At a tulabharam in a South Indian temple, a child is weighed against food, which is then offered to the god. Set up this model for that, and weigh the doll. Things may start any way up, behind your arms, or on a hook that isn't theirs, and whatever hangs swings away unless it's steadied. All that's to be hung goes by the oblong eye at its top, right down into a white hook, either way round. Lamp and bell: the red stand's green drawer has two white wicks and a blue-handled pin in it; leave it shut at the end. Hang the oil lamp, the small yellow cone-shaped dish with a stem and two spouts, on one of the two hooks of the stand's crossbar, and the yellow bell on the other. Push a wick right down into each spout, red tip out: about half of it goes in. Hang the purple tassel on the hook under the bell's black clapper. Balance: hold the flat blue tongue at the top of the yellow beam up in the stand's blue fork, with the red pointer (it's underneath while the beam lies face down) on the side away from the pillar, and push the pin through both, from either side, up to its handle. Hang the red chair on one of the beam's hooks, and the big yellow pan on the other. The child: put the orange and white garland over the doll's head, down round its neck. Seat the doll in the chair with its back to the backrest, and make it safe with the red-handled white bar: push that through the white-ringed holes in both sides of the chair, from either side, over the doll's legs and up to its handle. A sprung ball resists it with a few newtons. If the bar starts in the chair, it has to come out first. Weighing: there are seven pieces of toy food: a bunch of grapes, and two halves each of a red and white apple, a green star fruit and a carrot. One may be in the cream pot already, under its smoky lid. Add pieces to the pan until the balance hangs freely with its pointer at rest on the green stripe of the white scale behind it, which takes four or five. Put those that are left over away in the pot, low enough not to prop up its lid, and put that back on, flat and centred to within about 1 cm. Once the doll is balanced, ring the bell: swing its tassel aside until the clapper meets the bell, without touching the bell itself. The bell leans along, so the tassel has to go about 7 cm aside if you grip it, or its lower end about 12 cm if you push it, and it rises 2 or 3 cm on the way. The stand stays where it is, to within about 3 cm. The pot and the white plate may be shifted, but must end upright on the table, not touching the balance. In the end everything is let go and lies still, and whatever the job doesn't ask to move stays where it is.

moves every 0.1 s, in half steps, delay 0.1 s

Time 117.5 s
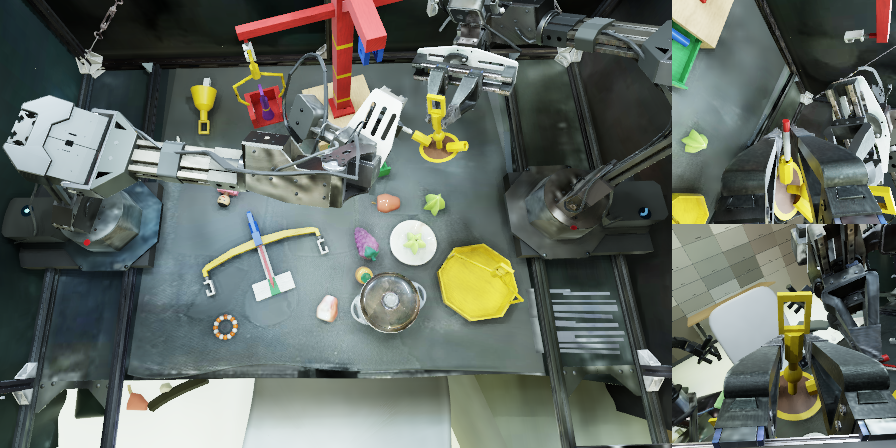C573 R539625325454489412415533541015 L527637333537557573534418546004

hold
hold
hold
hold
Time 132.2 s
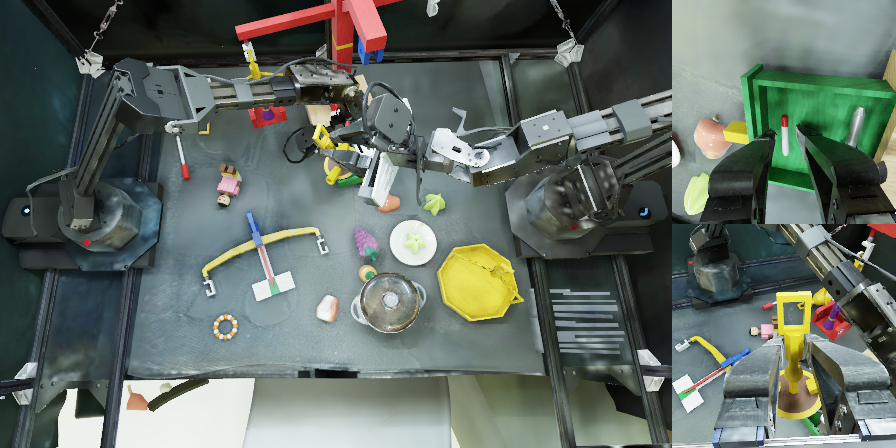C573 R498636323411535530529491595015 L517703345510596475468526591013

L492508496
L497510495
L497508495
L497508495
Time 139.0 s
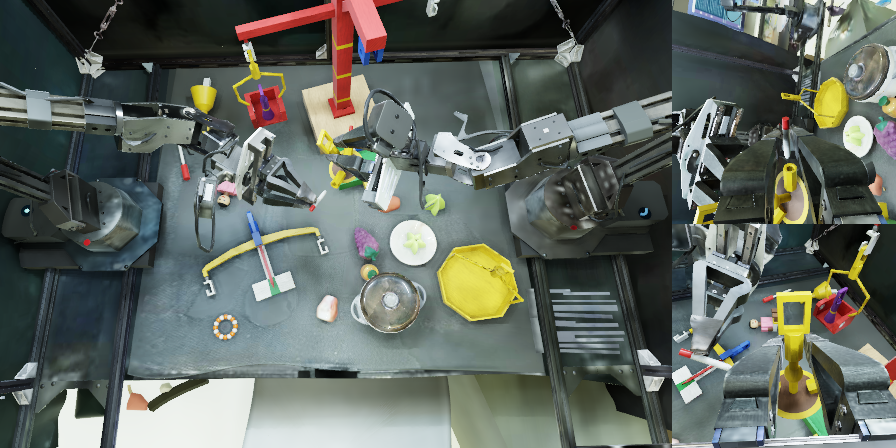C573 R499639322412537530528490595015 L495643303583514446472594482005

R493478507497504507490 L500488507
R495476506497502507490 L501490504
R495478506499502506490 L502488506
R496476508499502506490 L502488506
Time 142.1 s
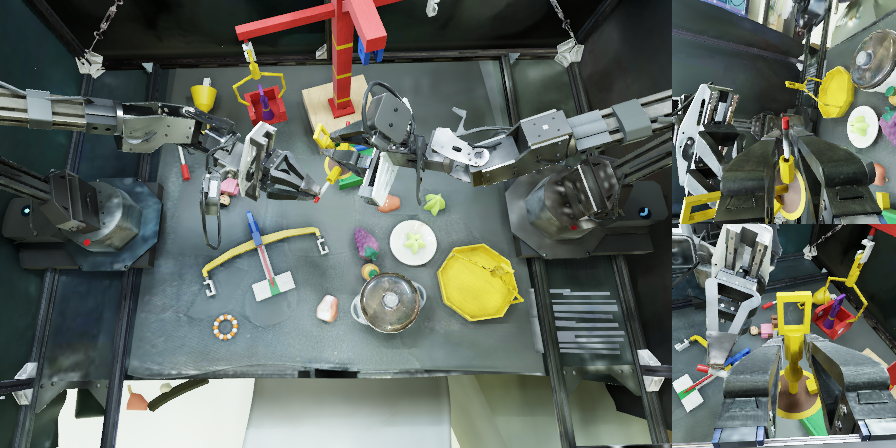C573 R498637323411535530529491595015 L497643306586514450473594480005

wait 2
L502500499498500501496
L504500499
L504502502
L503504505
L503504508
L504504509
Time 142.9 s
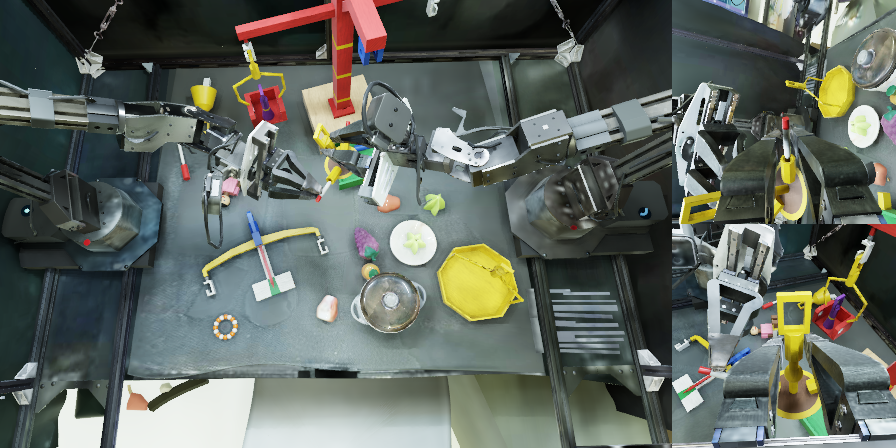C573 R498637323411535530529491595015 L498643307586514450473594480005

L504504509
L503504508
L502502506
L503502505
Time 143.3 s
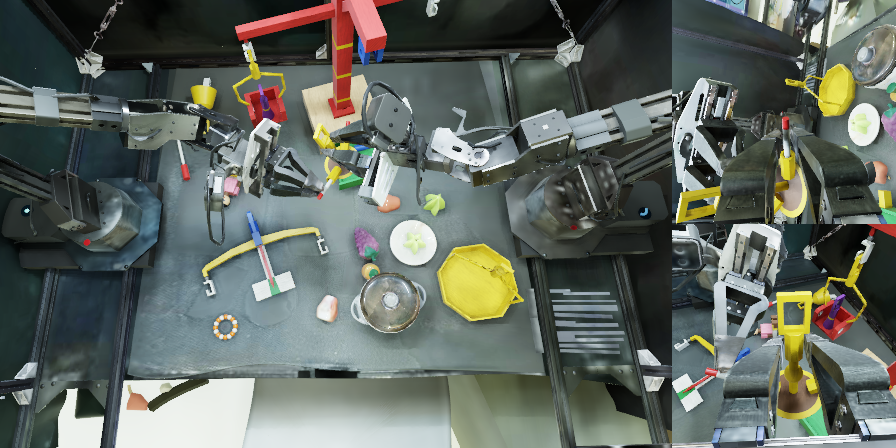C573 R498637323411535530529491595015 L498643308585514450473594481005

L501502504
L502502503
L502500503
L502502503
L501502504
L502502503
L501502504
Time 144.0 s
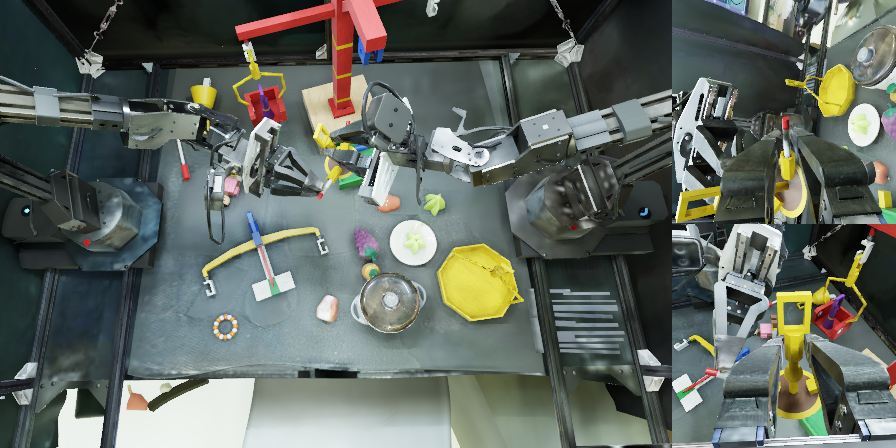C573 R498637323411535531529491595015 L498643308585514450473594480005

hold
L502502506
L506506508
L507506514
L508508519
L506506513
L503506508
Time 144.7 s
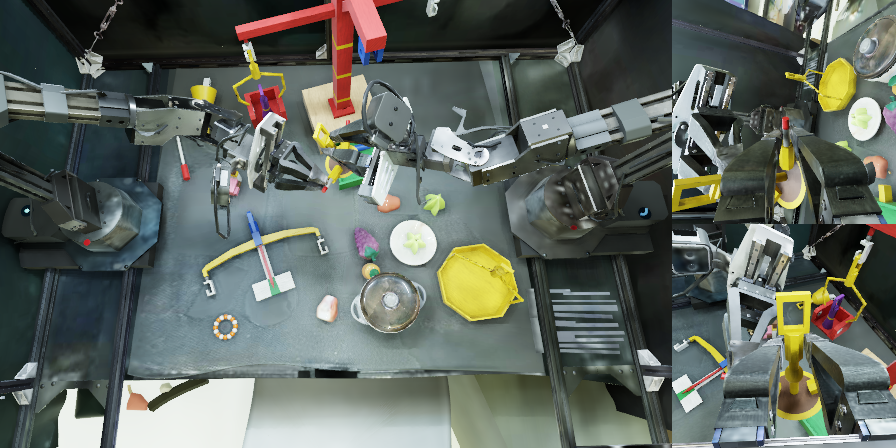C573 R498637323411535531530491595015 L500645312586515451472594479005

L505504507
L504506509
L503504508
L502504506
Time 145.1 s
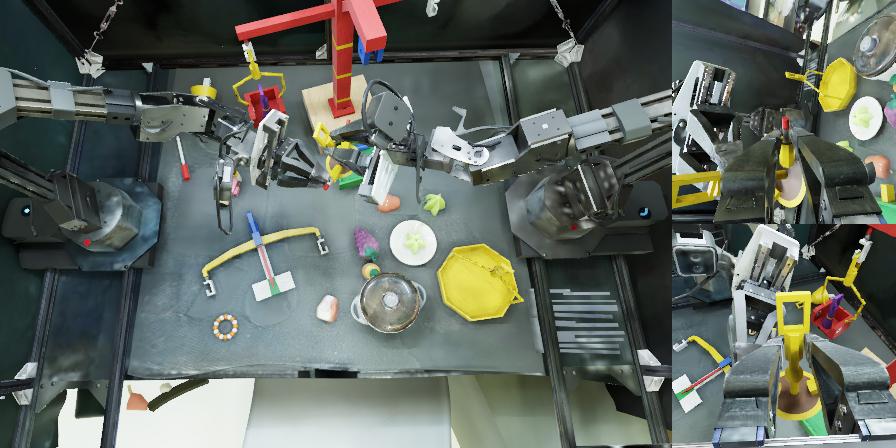C573 R498637324412535531530491595015 L501645312585514450473594479005

L501504504
R499498496 L501504504
R499500496 L501506504
R499498496 L501504504
R499498496 L501504504
R499498496 L501504504
R499500496 L501504504
R499498496 L499504503
R499500496 L501504504
R498500494 L501504504
R499498496 L501504504
L499504503
R498500497 L501504504501500502514
R498500497 L501504504501500502511
R499502496 L501504504500500500508
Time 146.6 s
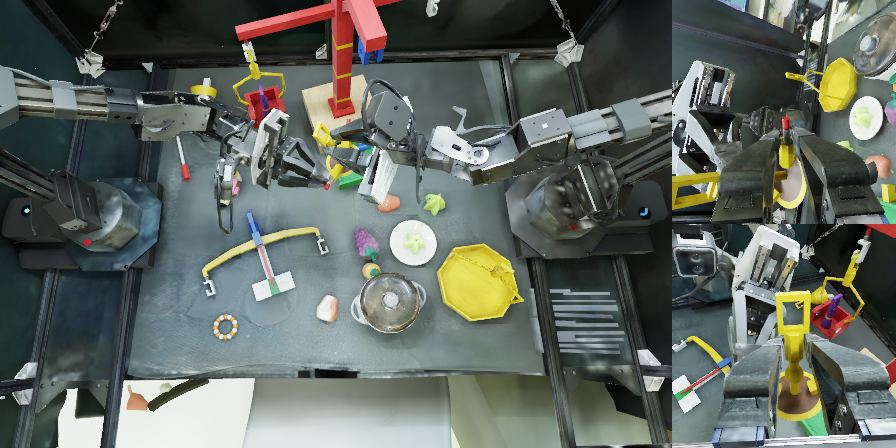C573 R498637324412535531530491595015 L501645313585514449472594480015

R501500494
R498500494
R499500496
R499500496
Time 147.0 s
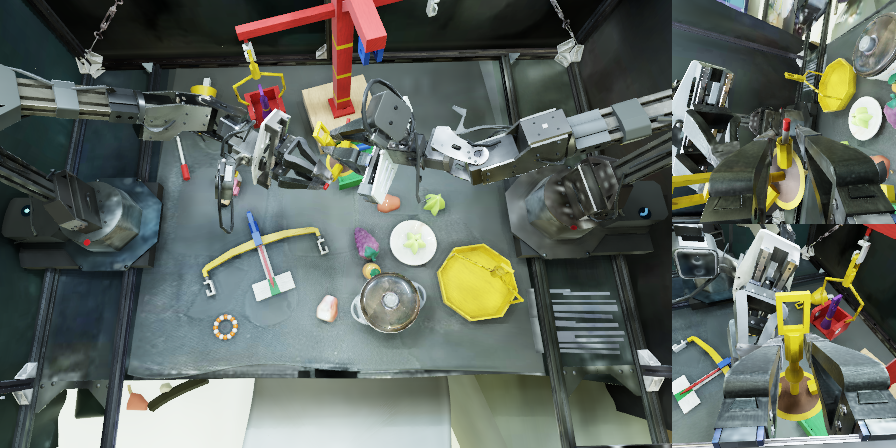C573 R498637324412535531530491595015 L501645313585514449472594480015

R499500496
R499500496
R499500496
R499500496
R499500496 L499500506
R499498496
R499500496
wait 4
L499498496
R502500521500506500490 L499498477
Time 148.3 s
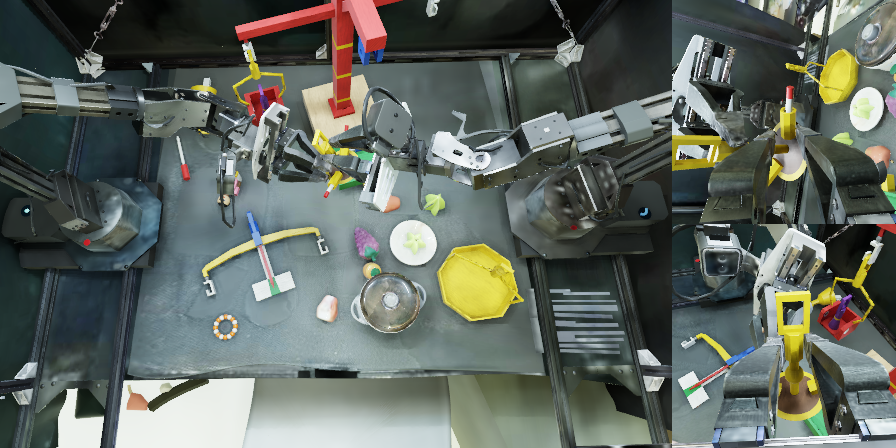C573 R498637320410535528526491596015 L501646316587514452473594479015

R502500525500506500490 L500498476
R503500522500506500490 L499498481
R501500516 L499498488
R502500506 L498498494
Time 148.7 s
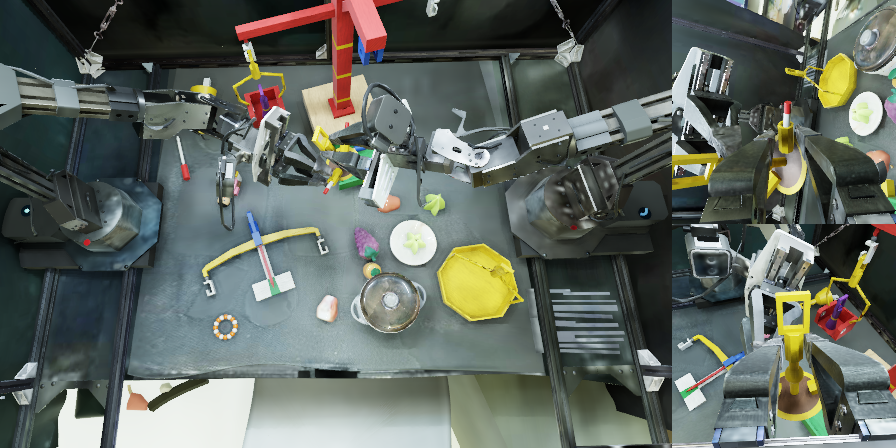C573 R498637323411535530529492595015 L501645314585514450472594480015

hold
hold
hold
hold
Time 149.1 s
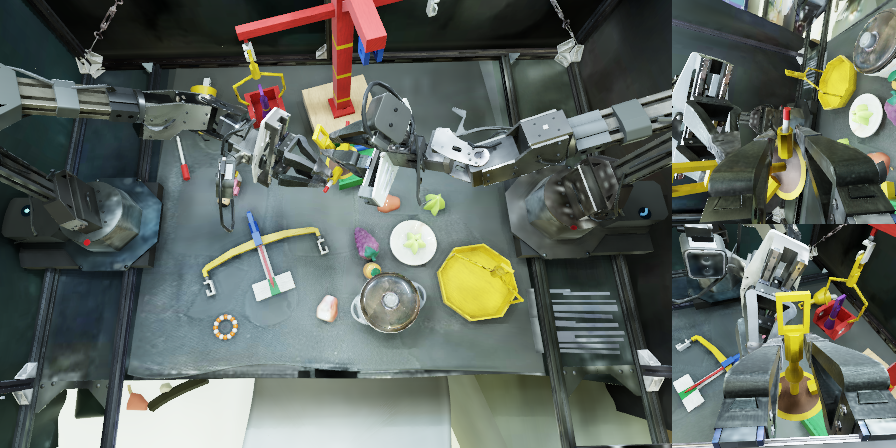C573 R498637323411535530529492595015 L501645314585514450472594480015

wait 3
R513520498508494494490 L488498508
R528540495517490489490 L478496517
R541562506521486481490 L464496525
R547572519521484478490 L455498533
R543566524516486482490 L459500528
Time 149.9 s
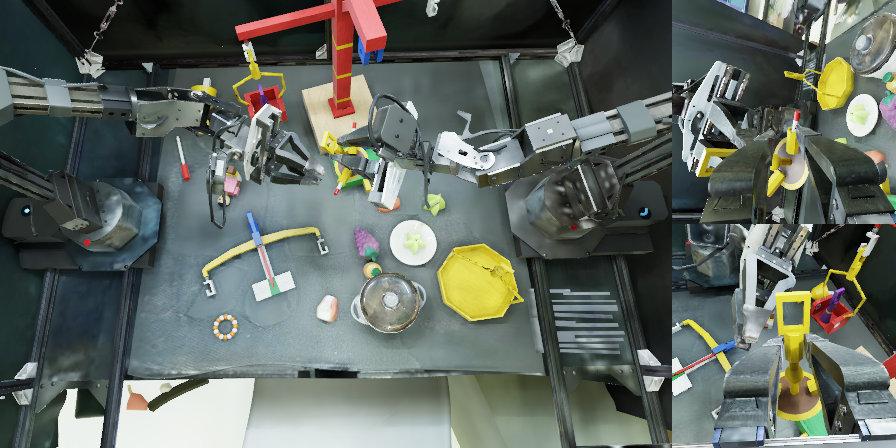C573 R503643324412538528522481596015 L496645316585514449472594479015

R544566536509490482490 L459506521
R543566538508490480490 L459512514
R548570545505492479490 L457514515
R552570547500494483490 L462516512
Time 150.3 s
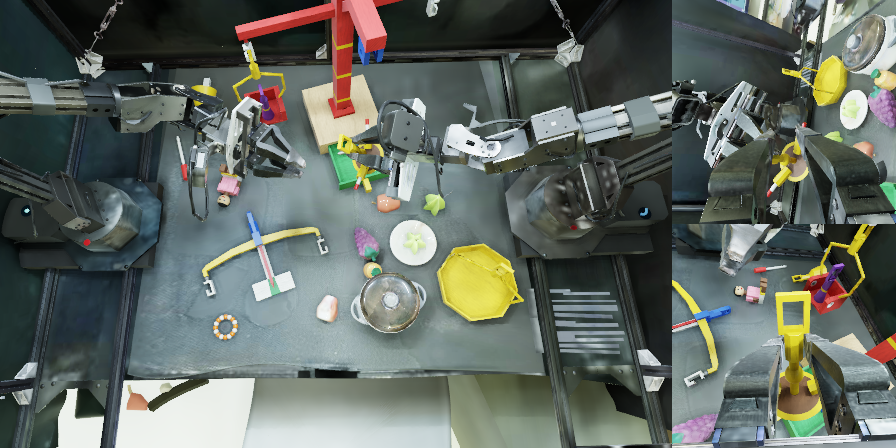C573 R510652331414545525514474596015 L489646318585514449472594479015

R554568548496494483490 L468518510
R554568548493494483490 L470516506
R557562548488498486490 L480514506
R562560545485500489490 L490510507
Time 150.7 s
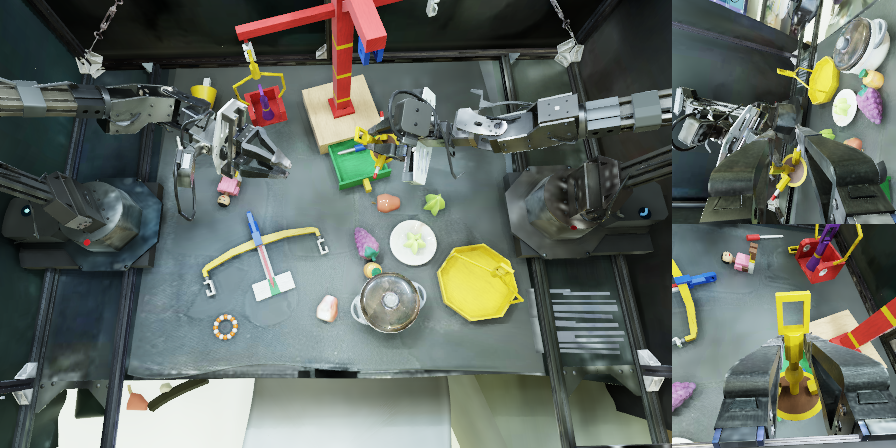C573 R518661340418552521510476597015 L484648318585514449472594479015

R564558544483498490490 L498508504
R567552541479500495490 L499506506
R571548541476502500490 L499504506
R574542537472506502490 L499504506
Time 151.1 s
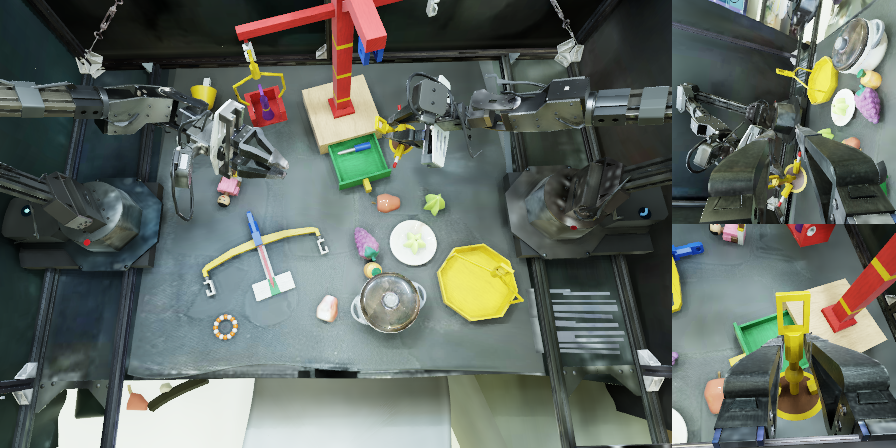C573 R529668349419556516509485598015 L483648318585514449472594479015

R575528536470508509490 L499504506
R577522532469508514490 L501504504
R563516522474506515490 L501504502
R556500522474506522490 L500506500
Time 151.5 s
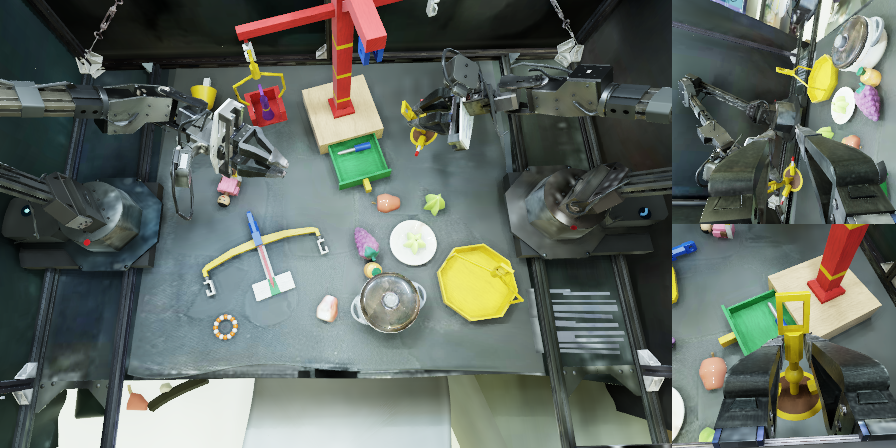C573 R541669357416552513515501599015 L483648319585514449473594480015

R555484523473506531490 L500504500
R551464533477504537490
R544454536482502541490
R526468521487498531490
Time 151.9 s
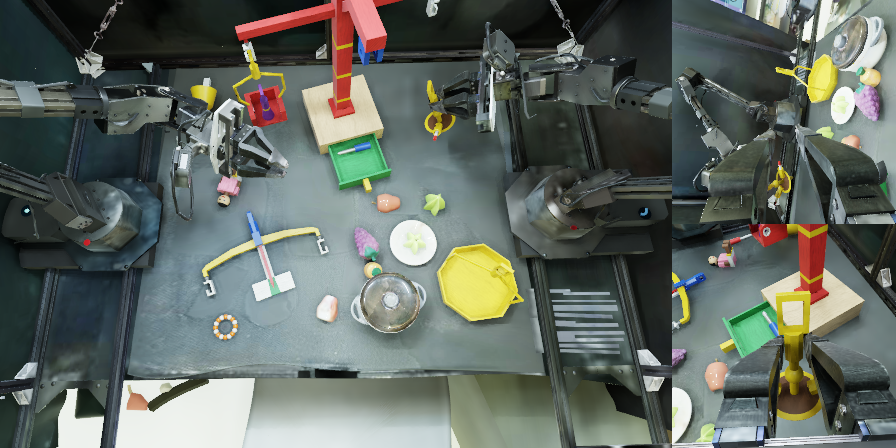C573 R550663363407536510516514598015 L483648319585514449472594480015

R518462526491496530490
R513450537497492531490
R515450540499494530490
R515450550501490530490
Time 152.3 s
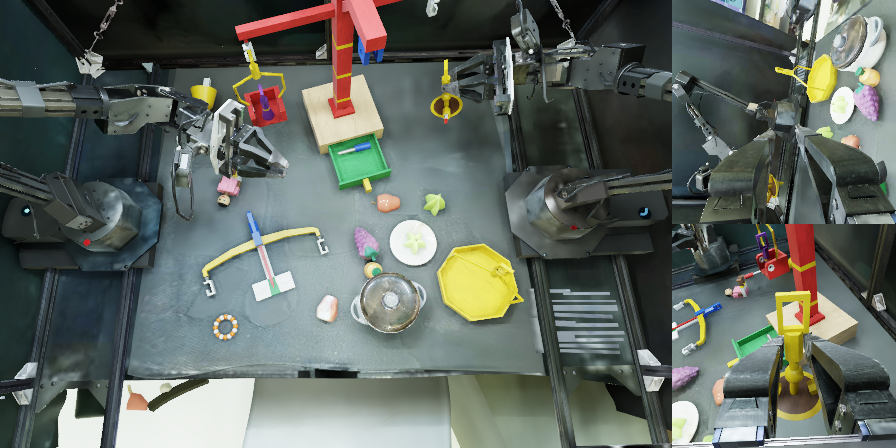C573 R553655368402520506510518598015 L483648319585514449472594480015

R511450555505486533490
R509458549505486528490
R504464555508482529490
R500468563508478529490
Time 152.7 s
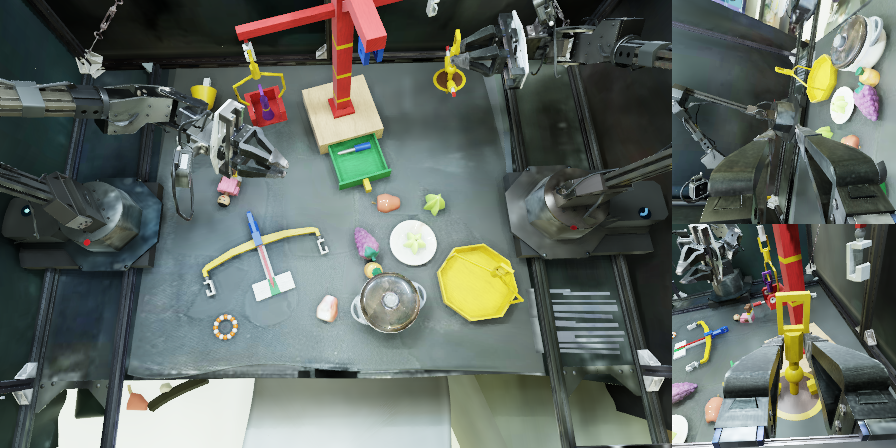C573 R554648377400505497498514599015 L483648319585514450472594480015

R496478551506482523490
R492492544505482518490
R485498539507482517490
R482502534507480517490
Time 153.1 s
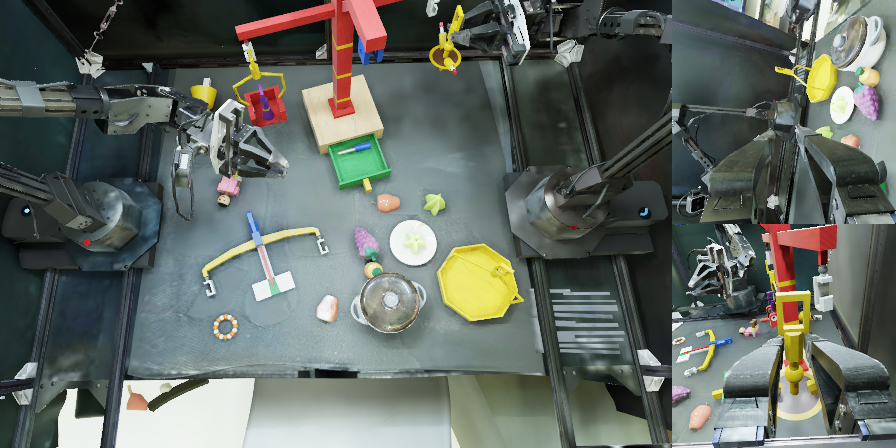C573 R553645386401495486485508599015 L483649319585514450472594480015

R482502527505484514490
R481504518502486511490
R482506512501488509490
R483506507501490509490
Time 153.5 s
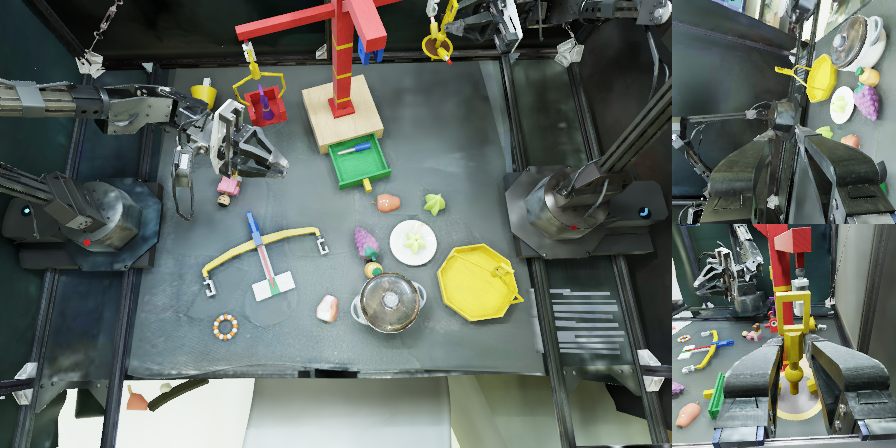C573 R551646391403491477476504597015 L483649319585514450472594480015

R486506505501492509490
R488506503502494506490
R488504503502494506490
R488504503500494507490
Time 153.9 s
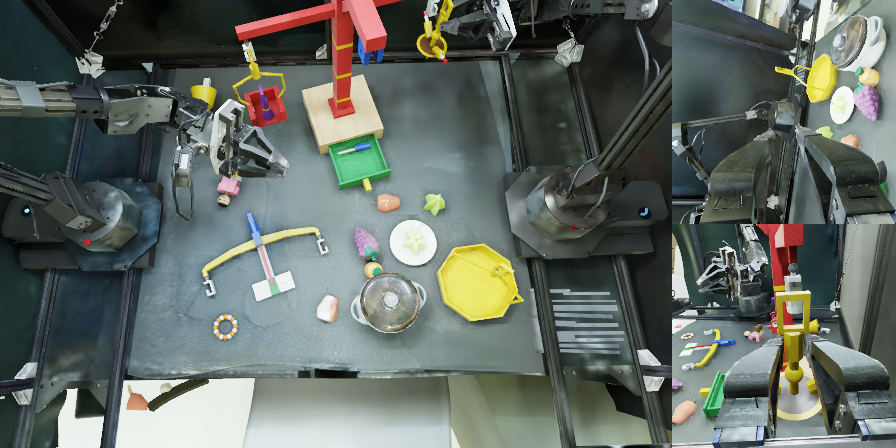C573 R549648392404489473473502596015 L483649319585514450472594480015

R488504503499494506490
R492500498499496506490
R495498496
R495498496
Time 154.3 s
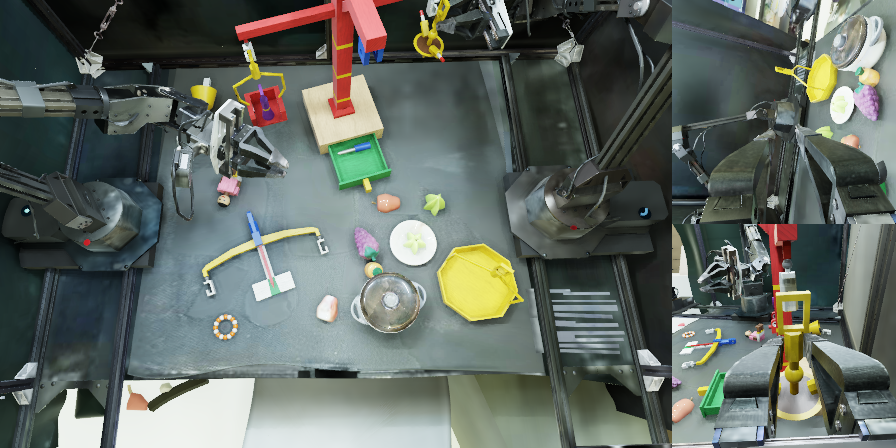C573 R548648393405489471471501596015 L483648319585514450472594480015

R495498496
R495498496
R496498498
hold
hold
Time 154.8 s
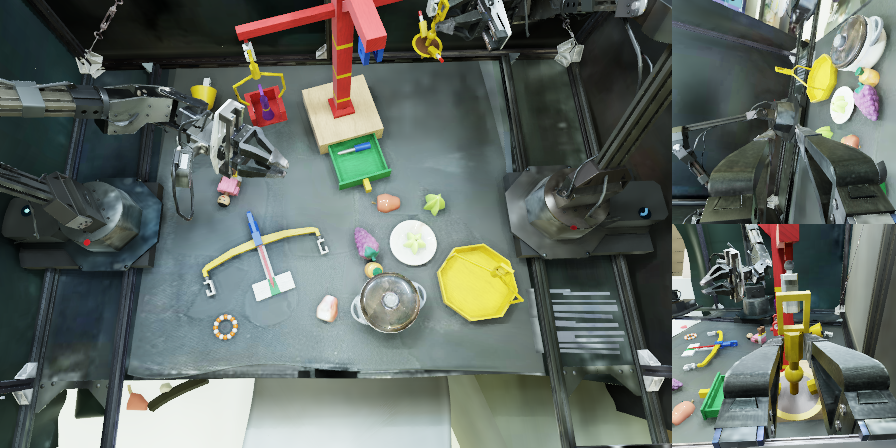C573 R548648393405487471470501595015 L483648319585514450472594480015

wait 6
R496498498501498497490
R492498496501498494490
R493498497501498494490
R493494497504498495490
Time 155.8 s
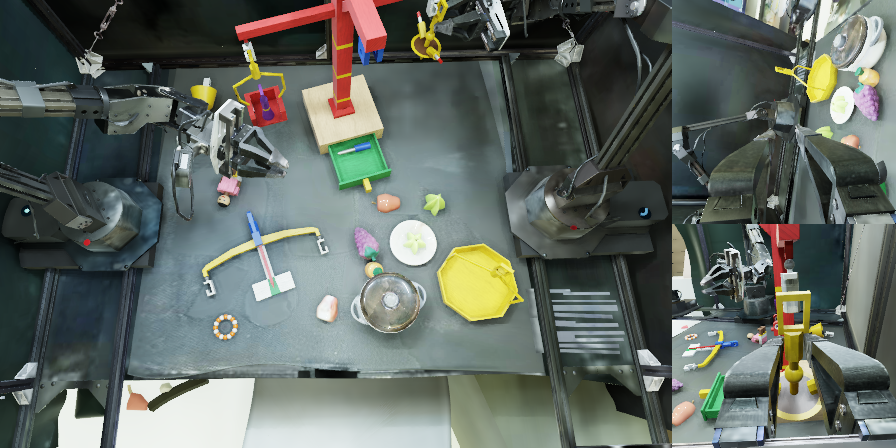C573 R547649392405488470469502595015 L483648319585514450472594480015

R492490498505498494490
R494488499505498497490
R497486499
R500488500
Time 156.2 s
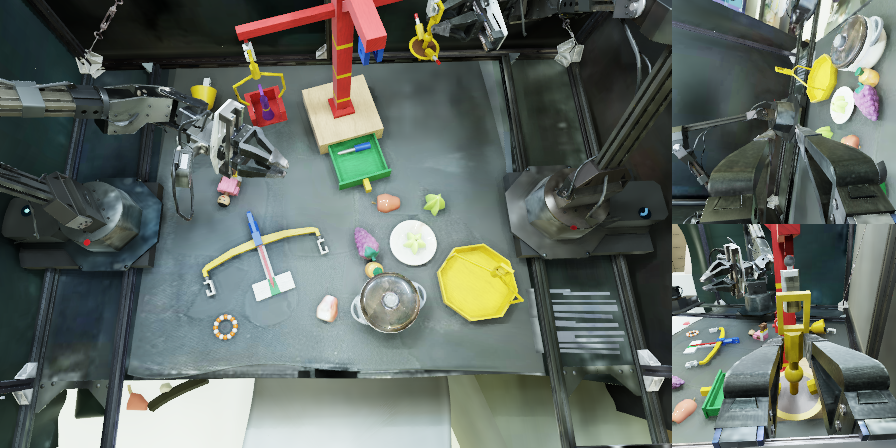C573 R546649392405490469469502595015 L483648319585514450472594480015

R500488500
R500488500
R498490501
R500494500
hold
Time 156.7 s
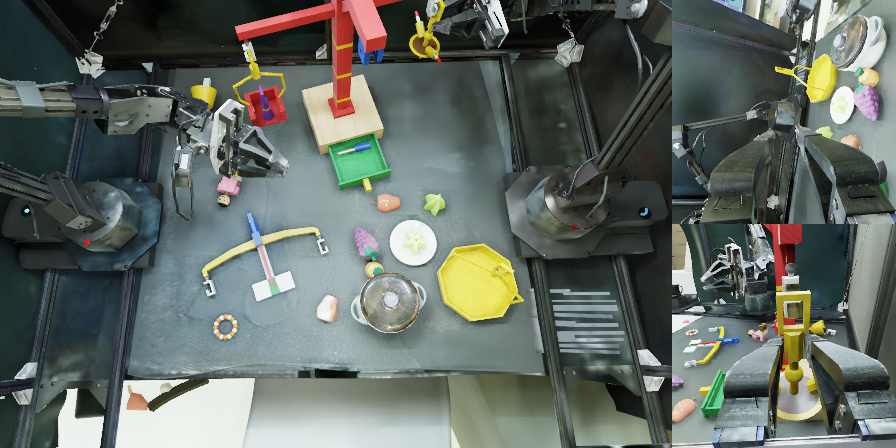C573 R546648392406490469468501595015 L483648319585514450472594480015

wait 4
R494502499
R487502499503502501490
R484502499
R482502495
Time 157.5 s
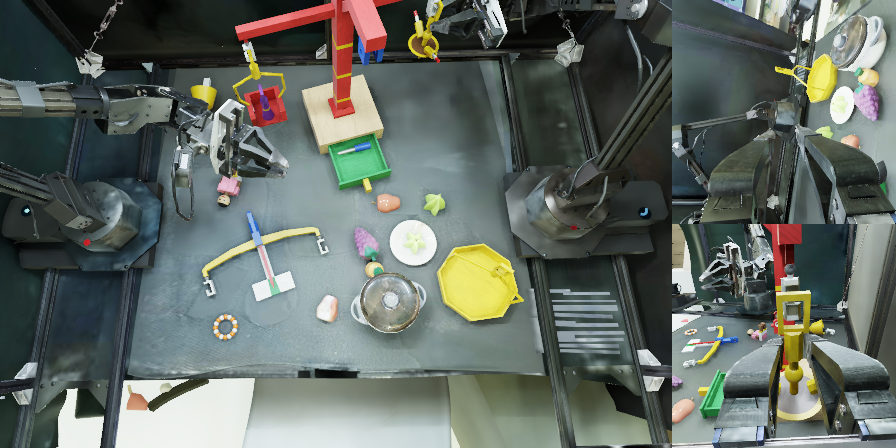C573 R544648392405491469469500595015 L483648319585514450472594480015

R484502494
R485502496
R492502496
R498502497
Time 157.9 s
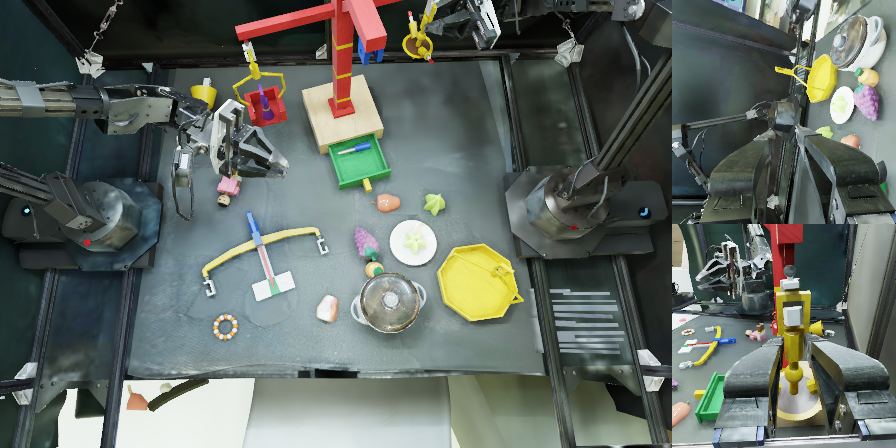C573 R542648391405491469469500595015 L483648319585514450472594480015

hold
hold
R498504497
R498508497
R498514497
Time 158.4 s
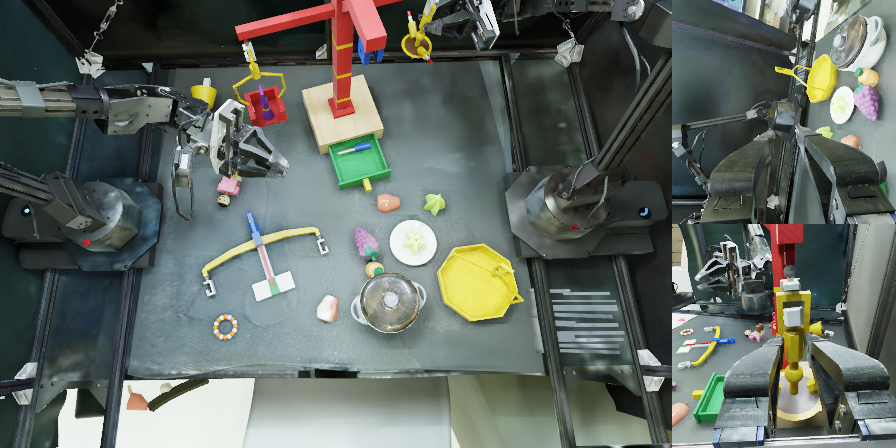C573 R542648391405491469469499595015 L483648319585514450472594480015

R498518497
R498520497
R498524497
R502522499495500496490
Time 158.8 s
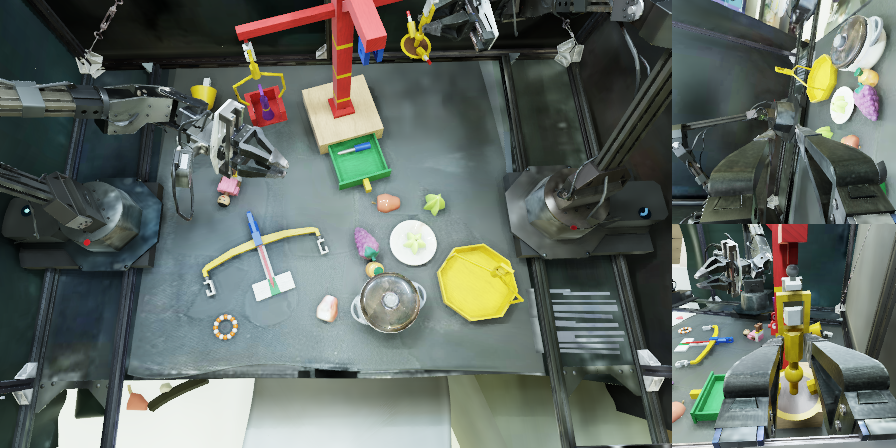C573 R541648391405491469469497595015 L483648319585514450472594480015

R506520501496500491490
R508520502497500488490
R511516502497502485490
R511508502499502491490
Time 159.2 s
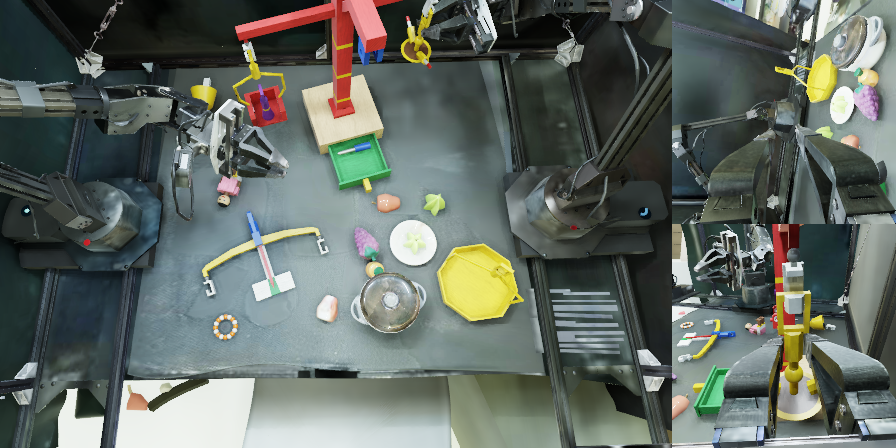C573 R542651391405496468468500595015 L483648319585514450472594480015

R509502503
R508502504
R508502504
R508502504
R507502503
R506504501
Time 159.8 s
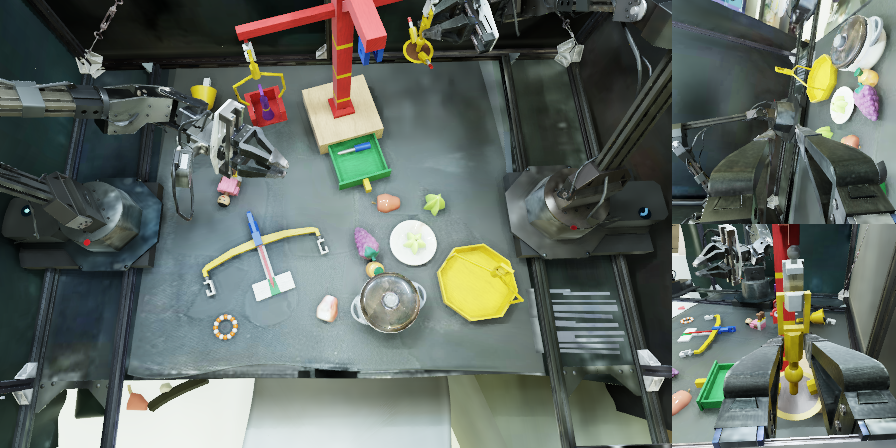C573 R542651391405498469469500595015 L483648319585514450472594480015

R504502502
R503504501
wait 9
R500500500500500500518
R500500500500500500518
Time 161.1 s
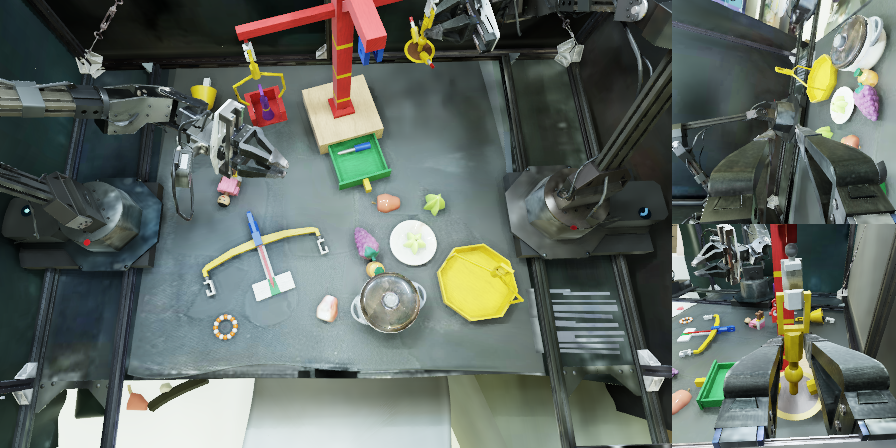C573 R543651391405498469469501595017 L483648319585514450472594480015

R500500500500500500515
hold
hold
hold
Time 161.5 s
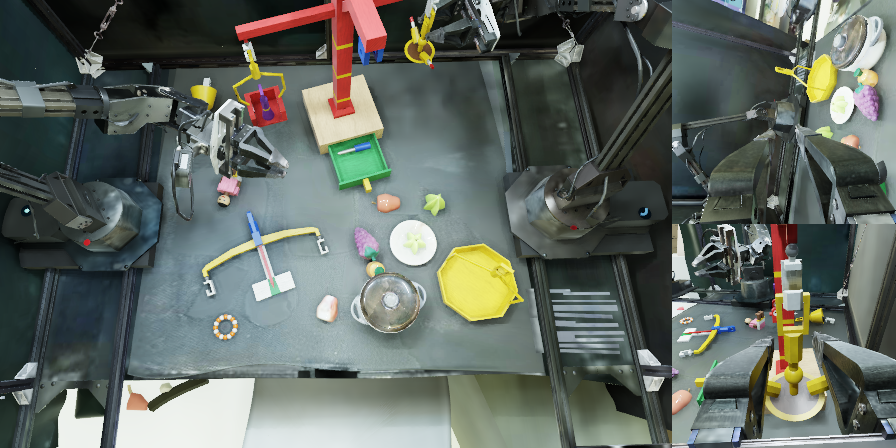C573 R543651391405498469469501595032 L483648319585514450472594480015

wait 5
R515500504 L501506487510512500524
R531502510 L501512473523524501524
R550486512503508501500 L502516464530532501515
R561472514507516500500 L503516462534536501500
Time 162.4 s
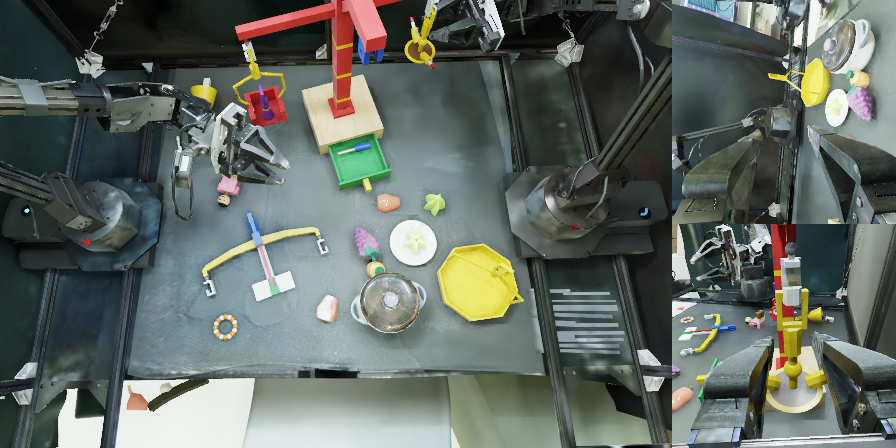C573 R547651393404498471471501596032 L483650316580521443469595492038

R553450500513528498500 L500520464534536501500
R541438489517536496500 L495524467533536502500
R531434479518540498500 L492526471532536500500
R530440477516544499500 L492526471532536500500
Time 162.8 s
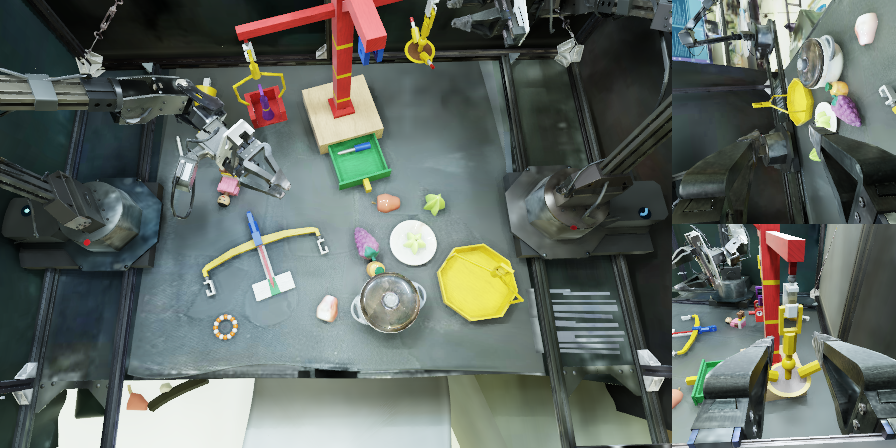C573 R555641392401501490490492599032 L482655310566534433469594516039

R531448474516546499500 L490528475533536502500
R531458471513546498500 L489530476533536502500
R529478461508544494483 L488530482534536501500
R528498452502544492483 L487530485533536502500
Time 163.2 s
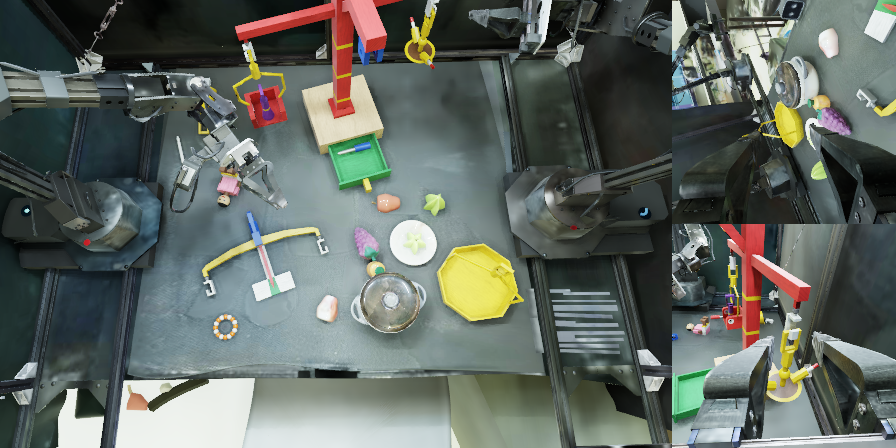C573 R560632386402502517517483597026 L480660306551548429473588539039

R514530449494532485489 L487528487530534501500
R503556452485522479500 L489526491527532501500
R495566457480512477500 L491522494522526500500
R488572457478502474500 L489522495523526501500
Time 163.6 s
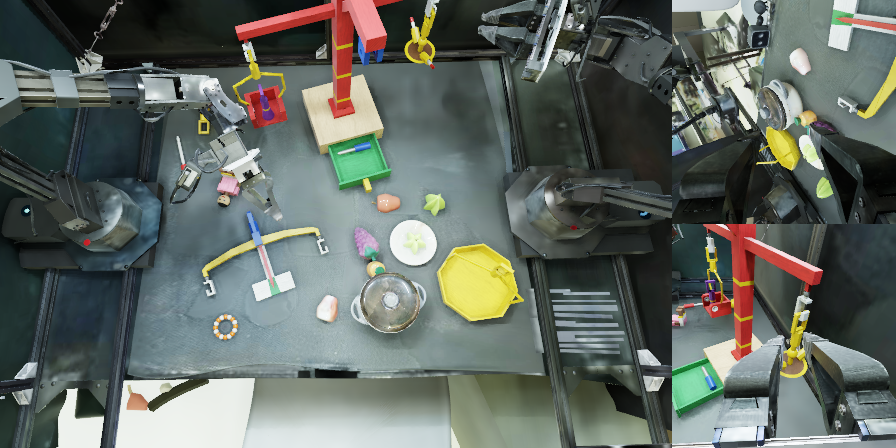C573 R563637377407514534531485594015 L478665304537560429480580557039

R486580461477498470500 L488526496524528503500
R487570467480496475500 L491520497520526501500
R486574466481494469500 L489522498523528501500
R487580467480494463500 L486526497526530502500
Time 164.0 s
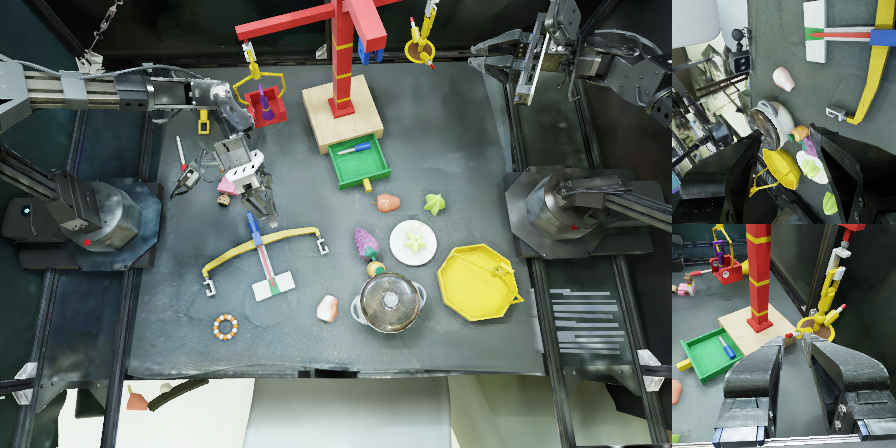C573 R561648370410531531529490595015 L476669303526569433487572568039

R490562475484494472500 L492518498520524501500
R493562478489492469500 L488522501520528501500
R495570479488492462500 L486526505526532502500
R488574479493488454500 L483530504528536502500
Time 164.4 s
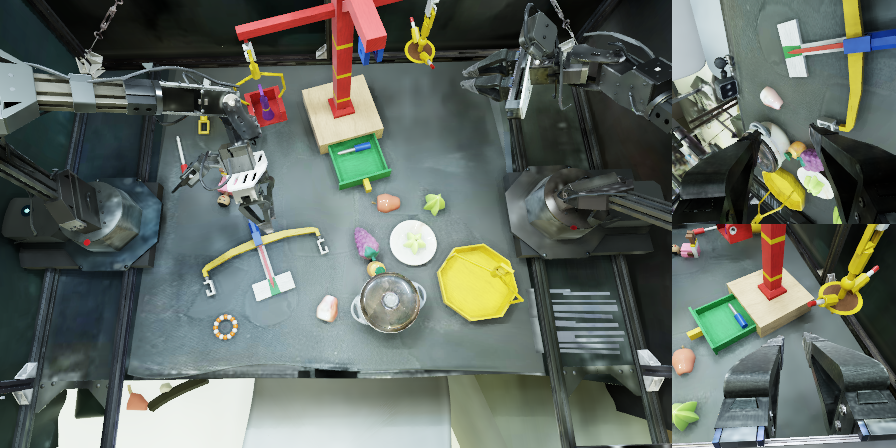C573 R561658365417550525525493597015 L473674303514578439497562578039

R488568486498488451500 L483530504531538503500
R480554499506486452500 L483530507531540503500
R473546506514484454500 L485530510529538504500
R456532513523480460500 L486526512529538504500
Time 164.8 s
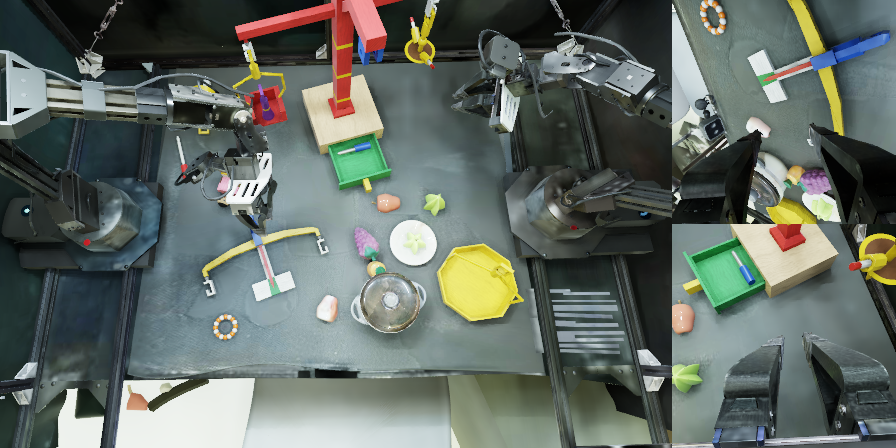C573 R559669362433571520516488598015 L470680303499588452512548587039

R441522516530478463500 L486524512531540506500
R423508511532474473500 L489520512529538504500
R410500503533472480500 L491518511527534504500
R415496503527476486500 L493514512521528503500
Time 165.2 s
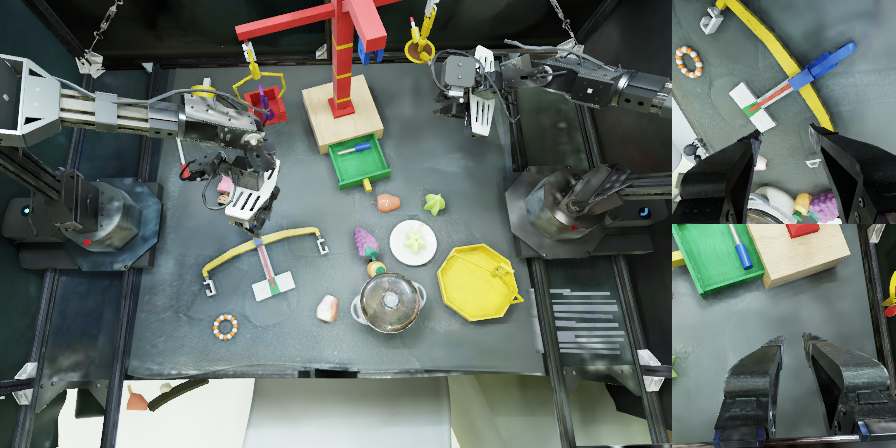C573 R549672363444579524501472596015 L467684303487594468528535589039

R413498494524476489500 L495512513520526501500
R412500488520478491500 L495510511520528501500
R406502479520476491500 L495510511520528501500
R429498485515482494500 L498506508513520501500
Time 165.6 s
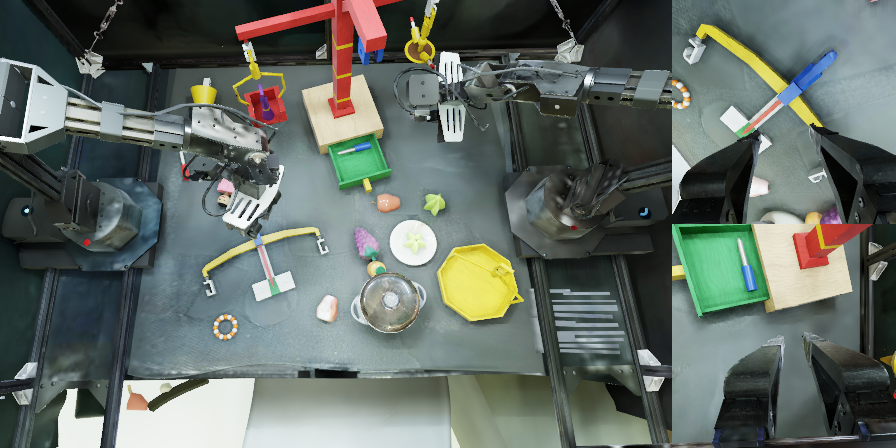C573 R536673360446580526489462592015 L465687304481596480540526588039

R433508483513484494500 L501504509514520500500
R425514479512484492500 L500506510517522503500
R414520469512482489500 L498508511519528504500
R414532467510484483500 L497508507521532503500
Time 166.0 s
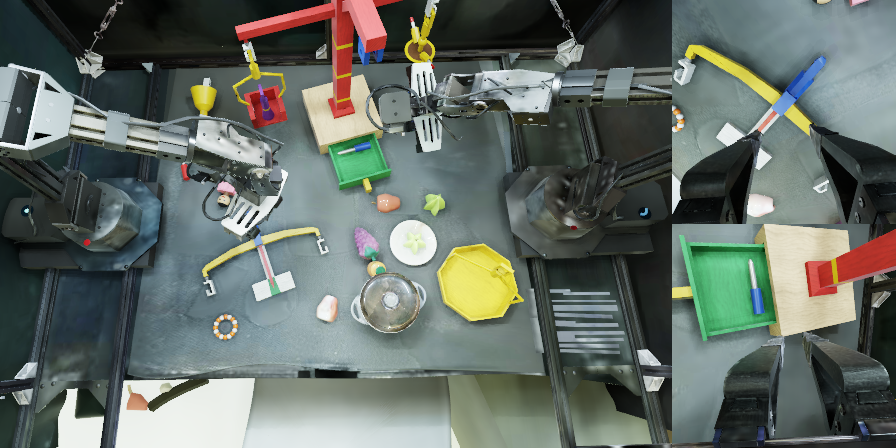C573 R526676357449582527480458589015 L464689305477597491549520585039

R421544469511490478500 L498508508524532503500
R438540477509494482500 L501504509520528501500
R451544485510498479500 L501504509521530503500
R462546494510502479500 L501504509523530501500
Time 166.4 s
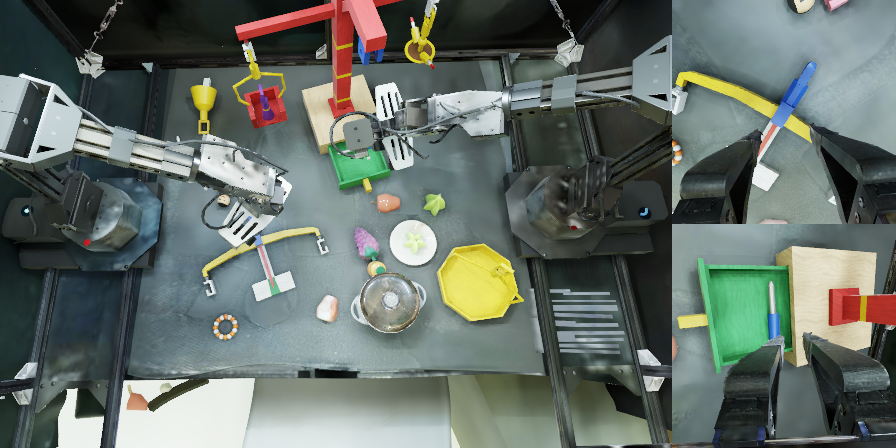C573 R518684353459587529473458587015 L463691305474596506561512578039

R469540497508502480500 L501504509520526501500
R476532497508502483500 L501502504520528501500
R481528501505504487500 L502502506521528503500
R484524501505504489500 L499504506519528504500
